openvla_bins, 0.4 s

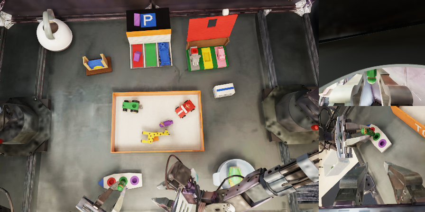R -5 256 598, -80 16 58, 39 -60 70, 35. L -120 248 626, 58 -79 20, -80 -60 -3, 17. Camera 725, -2 -22 -98

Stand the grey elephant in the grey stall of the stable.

128 128 128 128 128 128 146 128 129 136 135 127 130 11
